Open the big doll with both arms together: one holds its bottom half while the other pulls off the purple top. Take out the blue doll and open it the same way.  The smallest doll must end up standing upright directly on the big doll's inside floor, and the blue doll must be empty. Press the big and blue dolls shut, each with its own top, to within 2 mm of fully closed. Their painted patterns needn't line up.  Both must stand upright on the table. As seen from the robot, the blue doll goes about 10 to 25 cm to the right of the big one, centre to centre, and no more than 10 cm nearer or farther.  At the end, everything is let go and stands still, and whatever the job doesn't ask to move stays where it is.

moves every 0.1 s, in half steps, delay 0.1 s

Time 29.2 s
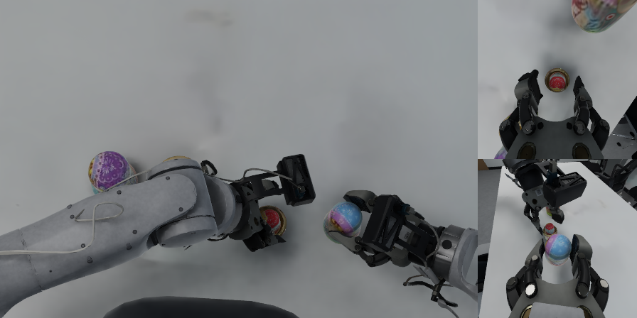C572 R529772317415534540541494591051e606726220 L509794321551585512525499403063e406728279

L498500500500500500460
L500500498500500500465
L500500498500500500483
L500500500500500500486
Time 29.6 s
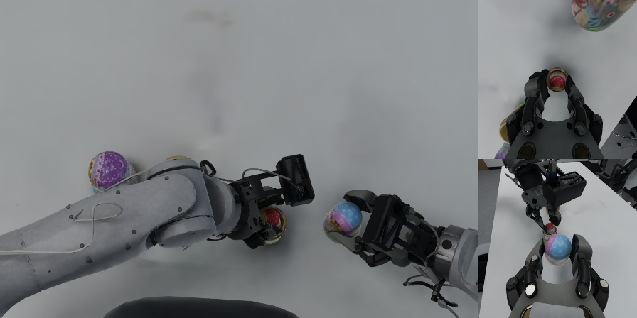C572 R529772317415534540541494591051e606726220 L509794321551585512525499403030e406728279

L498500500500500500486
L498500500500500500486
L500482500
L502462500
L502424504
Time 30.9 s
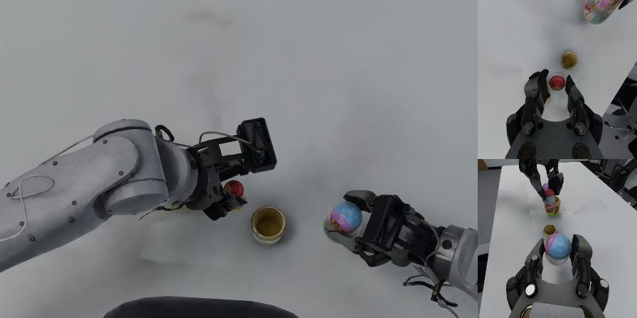C572 R529772317415534540541494591051e606726220 L494775328551585513526499404030e394721279

L447498525
L438500534502496500490
L453500525
L465500518
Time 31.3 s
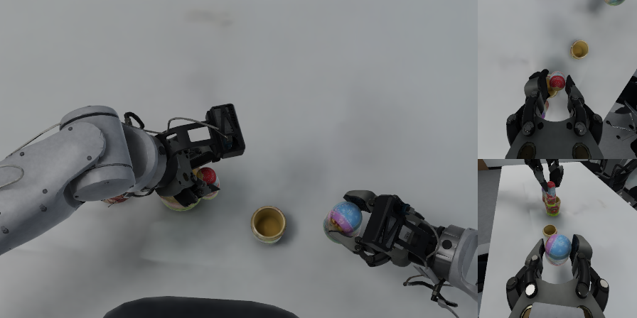C572 R529772317415534540541494591051e606726220 L484775332551585514527499404030e388719277

L469500516
L471498516
L477498513500498500490
L483498511e496506492
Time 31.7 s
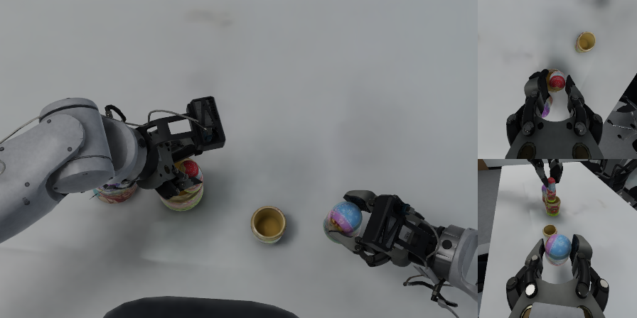C572 R529772317415534540541494591051e606726220 L478775335551585514527499404030e385718275

L487498509e498506494
L486500507
L486500507
L490500507
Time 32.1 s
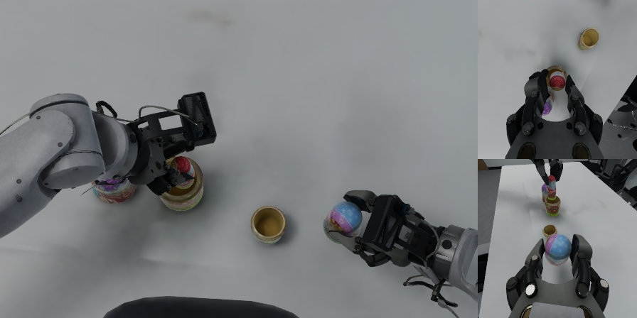C572 R529772317415534540541494591051e606726220 L475775337551585514528499404030e385718274

L492498506
L490498507
L492498504
L498498502
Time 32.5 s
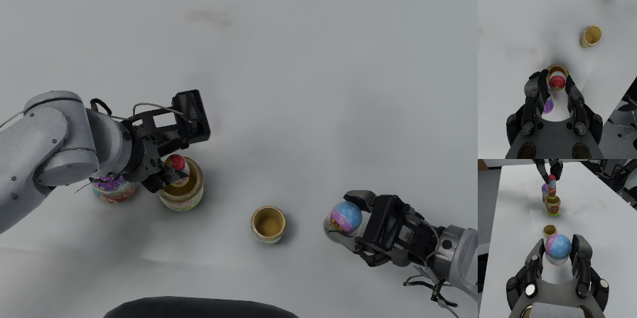C572 R529772317415534540541494591051e606726220 L473775337551585514528499404030e384718274

hold
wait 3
L502526504
L502556504
L500578498
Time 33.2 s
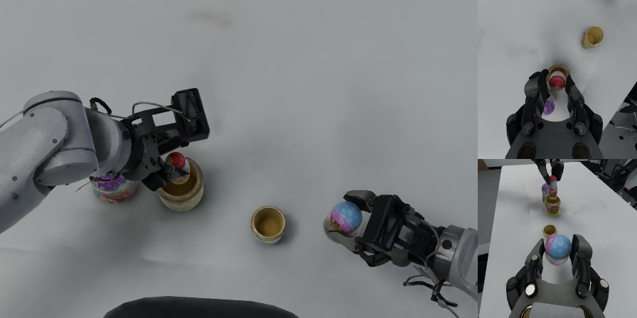C572 R529772317415534540541494591051e606726220 L473778339551584515528500404030e384719274

L500578496
L500552496
L498528496
Re506488506 L500508500500498500527
